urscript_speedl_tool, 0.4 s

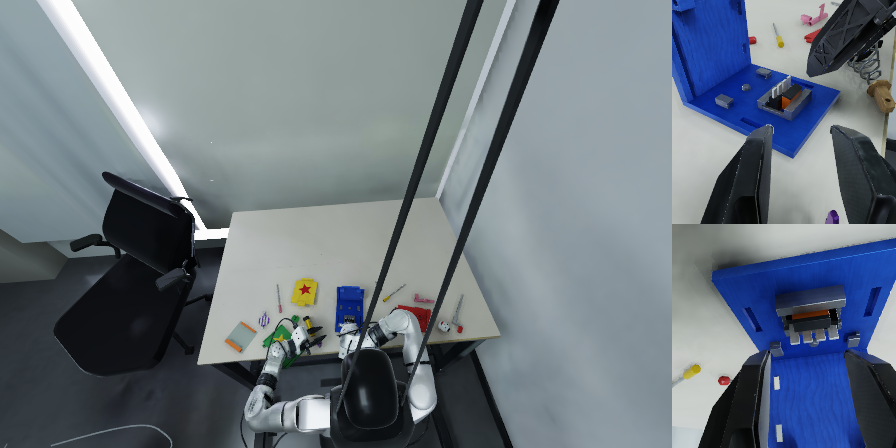R 38 1022 362, 6 84 54, -98 -7 21, 33. L -70 1011 335, 87 18 47, 47 0 -88, 28. Camera 1094, -1 76 65, 100 2 0

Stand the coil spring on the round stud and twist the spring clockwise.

speedl(in_tool([0.026, -0.046, -0.014, 0.25, 0.40, 0.79]), a=5) # right
rq_move(154) # right
speedl(in_tool([0.000, 0.000, 0.000, 0.00, 0.00, 0.00]), a=5) # left
rq_move(173) # left
